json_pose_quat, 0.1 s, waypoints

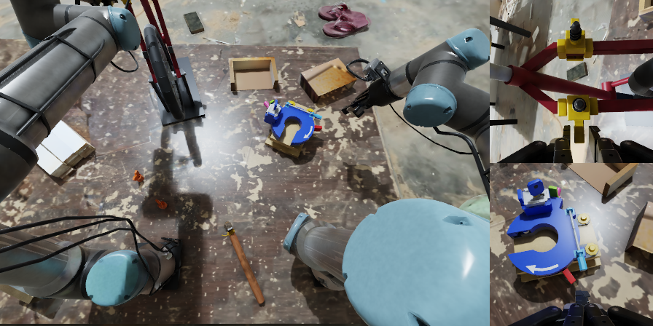R 485 -347 218, 21 27 -94, 78 -62 0, 0. L 766 396 390, 77 -4 -64, -64 -17 -75, 24. Camera 82 12 780, 36 -3 -93, -1 -100 2
{"right": {"position": [0.485, -0.347, 0.218], "rotation": [0.076, -0.887, -0.427, -0.157], "gripper": 0.000}, "left": {"position": [0.766, 0.396, 0.390], "rotation": [0.259, -0.686, 0.592, -0.335], "gripper": 0.024}}

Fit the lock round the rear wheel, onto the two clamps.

{"right": {"rotation": [0.076, -0.887, -0.428, -0.159]}, "left": {"position": [0.728, 0.386, 0.419], "rotation": [0.252, -0.690, 0.592, -0.331], "gripper": 0.065}}
